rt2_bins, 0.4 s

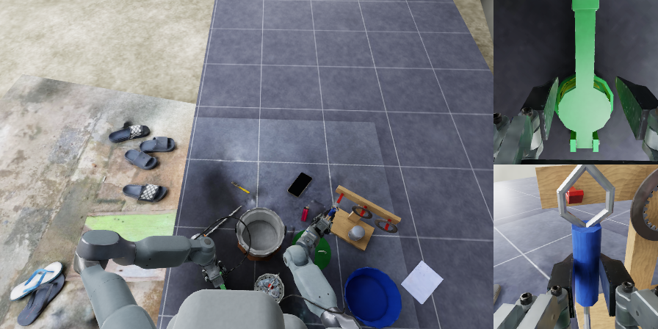R 532 -392 192, 75 -64 -17, -65 -76 1, 20. L 236 125 98, -20 -12 -97, -51 86 0, 50. Camera 73 -28 1434, 49 3 -87, 4 -100 -1

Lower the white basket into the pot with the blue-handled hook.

0 125 129 129 128 128 128 255 128 128 128 128 128 128 129
